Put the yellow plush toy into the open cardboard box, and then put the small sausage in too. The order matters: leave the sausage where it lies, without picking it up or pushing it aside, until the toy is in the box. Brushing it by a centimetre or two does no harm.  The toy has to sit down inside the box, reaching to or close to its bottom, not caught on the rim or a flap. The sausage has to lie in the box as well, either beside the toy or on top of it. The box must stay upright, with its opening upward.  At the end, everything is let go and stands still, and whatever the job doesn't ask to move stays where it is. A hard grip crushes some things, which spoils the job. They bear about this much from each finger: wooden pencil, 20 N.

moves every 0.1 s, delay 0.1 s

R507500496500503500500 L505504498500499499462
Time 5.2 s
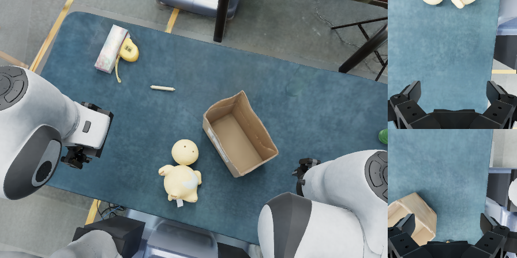C575 R560662253501600495476496403085e528574142 L437659287499600500476499403085e408575172

R514500492500506500500 L510509495500498498462
R534500480500514499500 L526522488500496496465
R552500469500521499500 L541535482500493493475
R567501458500528498500 L555550474500491491485
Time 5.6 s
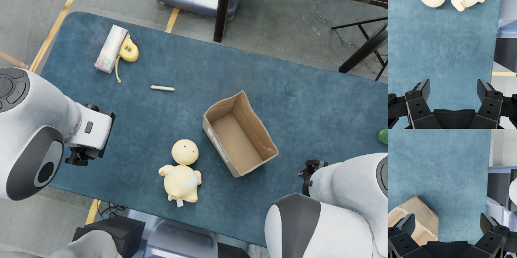C575 R565661251501600496469496405085e527575142 L440661286501600500478500403057e408575172

R574503450500531499500 L562558470499490490495
R568504451499530499500 L562564469499489490500
R559504455499527499500 L560566470499488490500
R542504467498520499500 L550563475498489491500
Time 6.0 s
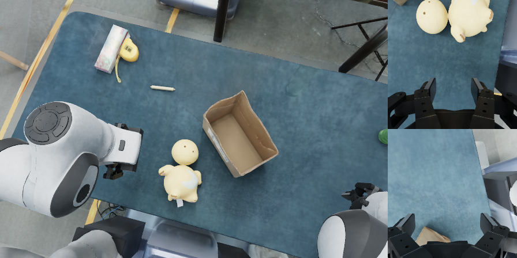C575 R587661239501600497443498418085e522576141 L457676278511599500486502401047e407575174

R528504477498515499500 L541559480497490492500
R515503488498509499500 L527547488497492494500
R508503494498505499500 L517537493498493496500
R504502498499503499500 L510524497498495498500
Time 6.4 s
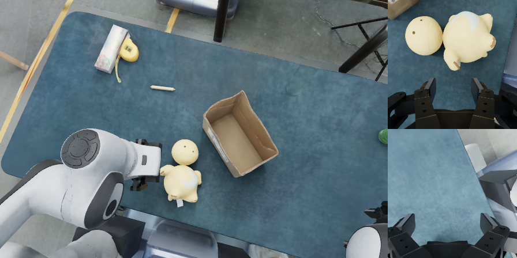C575 R595661232501600497432498427085e520576142 L468691273520598500494501400047e407571182

R503502498 L506514498499496499500
R503502498 L505508498
R503502498 L505505498
R503502498 L505504497
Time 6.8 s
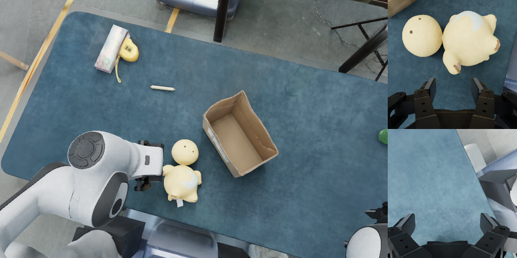C575 R595661232501600496431498428085e520576142 L469695273520598500496500400047e409570187

R502502499 L505504497
R502502499 L504504497
R501502500 L502504497
R501502500 L500503498
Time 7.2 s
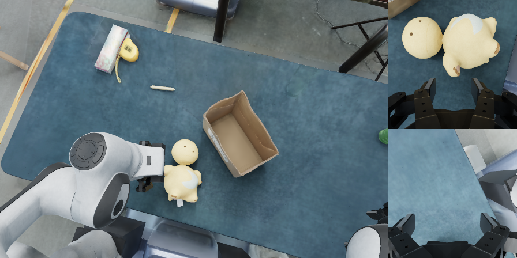C575 R596661231501600496431498428085e520576142 L470695272521598500498500400047e409570187

R500502501 L499502499
hold
hold
hold
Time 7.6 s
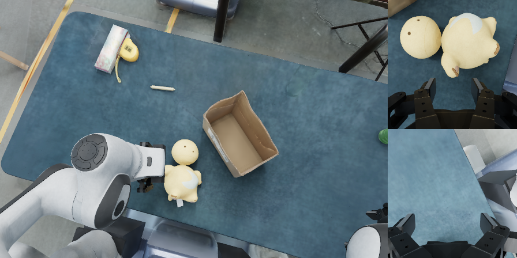C575 R596661231501600495430497428085e520576142 L470696272521598499498500400047e409570188

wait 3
L501506501
L502513501
L505527500
L508540499499500500500
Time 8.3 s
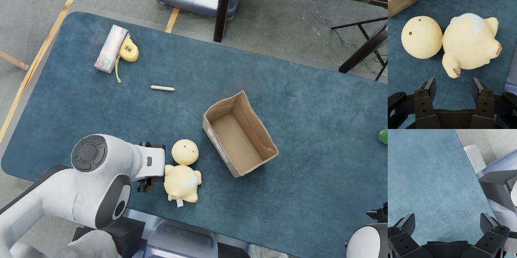C575 R596662231501600496430498428085e520575143 L470697272521598501499501400047e410569190

L508543499
L507542500
L505534502499503501500
L505526504499503501500
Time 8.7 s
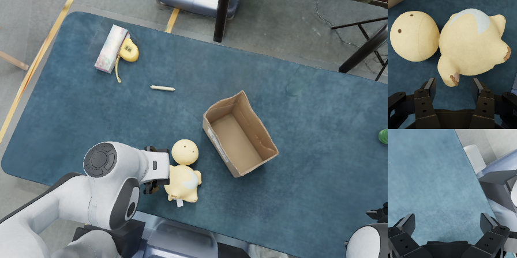C575 R596662231501600496430498428085e520575143 L472707271521598501501501400047e415567200

L505516505499503501460
L506508506499503500460
L505503506500503499460
L505501506500503499466
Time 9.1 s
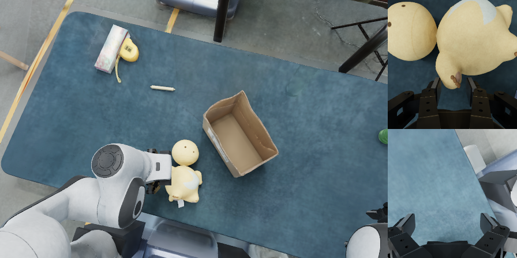C575 R596662231501600496430498428085e520575143 L472713271520598500501500400029e420567208

L504500505500503499475
L504500504500503499479
L503500504500502499480
L503501503500501500481
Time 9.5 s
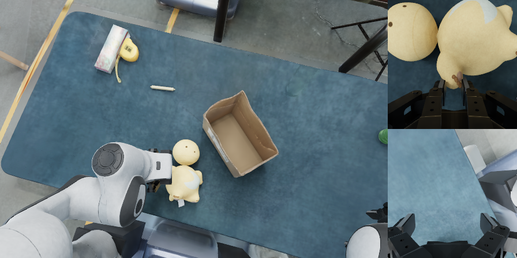C575 R596662231501600496430498428085e520575143 L473713272521598500500500400019e420567208

L502501501500501500481
hold
hold
hold
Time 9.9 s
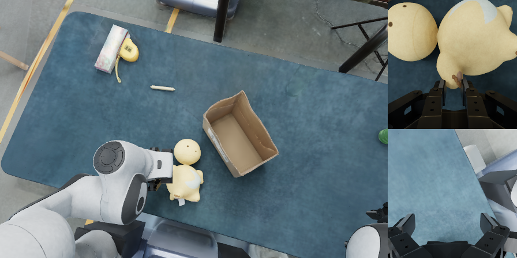C575 R596662231501600496430498428085e520575143 L474713272521598500498500400019e421567209

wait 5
L499493499499498501490
L499486499499497502490
L498465499499493505490
L498445499498490508490
L498423501499486510490
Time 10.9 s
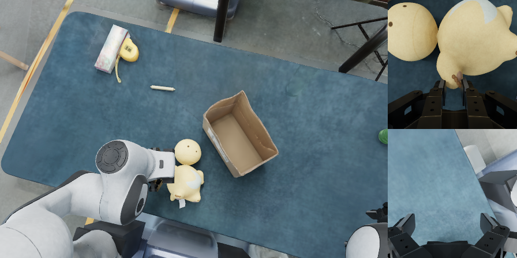C575 R596662231501600496431498428085e520575143 L474712272519598499499499400019e421567208

L496410503500483512490
L500406506502480515490
L504408507502478517490
L517417511503477520490
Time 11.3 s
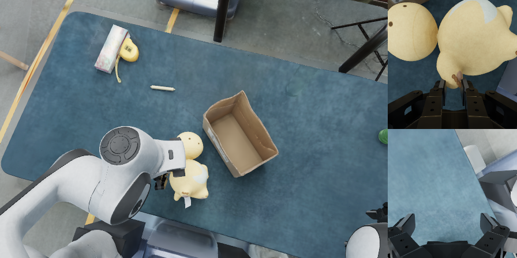C575 R596662231501600496431498428085e520575143 L479688272511599498513497401018e414569189

L528426515502476521490
L542441522502476521490
L552453527502476520490
L561469532501477519490
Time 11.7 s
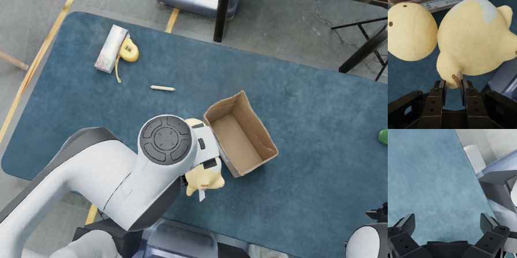C575 R596662231501600496431498428085e520575143 L490665274496600503532505405018e418570185

L567479536501477518490
L571486538501478517490
L573489540501478516490
L567490538501480514490
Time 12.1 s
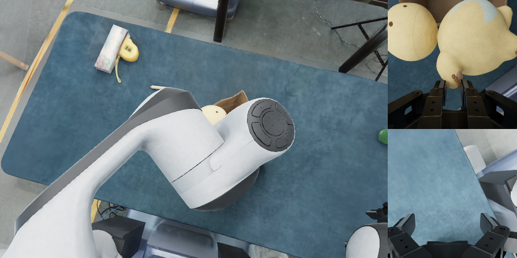C575 R596662231501600496431498428085e520576143 L510659280480598505546514412018e430568205

L560490537502482512490
L544492531502485510490
L530492525502487508490
L515491518503490506490
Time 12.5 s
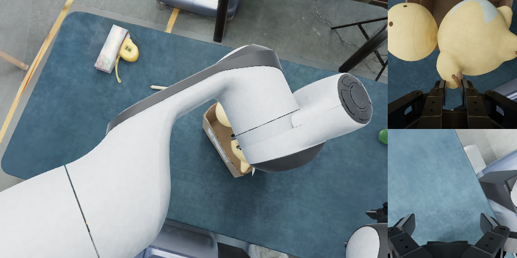C575 R596662231501600496431498428085e520576142 L528658286471596503554519418018e441574231

L503488515503492505490
L495486513504494505490
L491485511505494505490
L490486511505495505490
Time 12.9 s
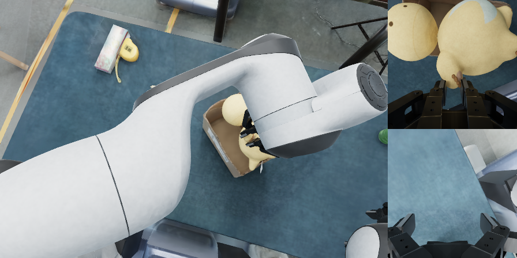C575 R596662231501600496431498428085e520576142 L533659287470595500557518420018e445578238

L490487510505495504490
L492490508504496503490
L495494505502497502490
L497497502
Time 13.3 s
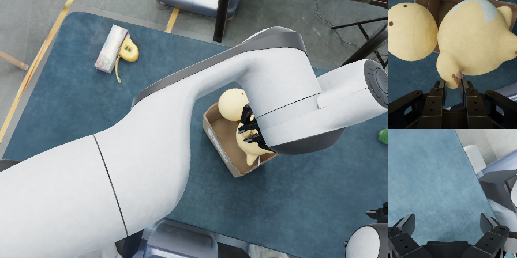C575 R596662231501600496431498428085e520576142 L531656290467594502559523423018e445578239

hold
hold
hold
hold
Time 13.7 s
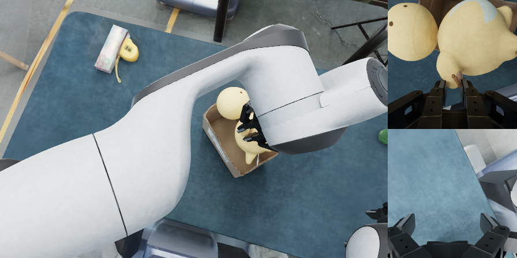C575 R596662231501600496431498428085e520576142 L531656290466594502560524423018e446578239

hold
hold
hold
hold
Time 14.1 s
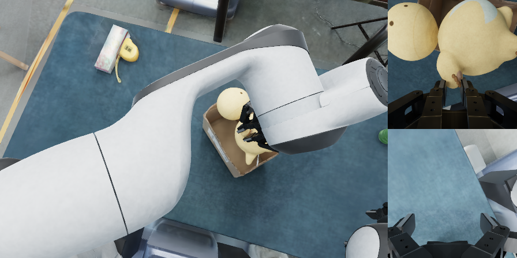C575 R596662231501600496431498428085e520576142 L531656290466594502560523423018e446578239

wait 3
L498508497502501499490
L497516495503501497490
L496533493503502497490
L493547492504501497490
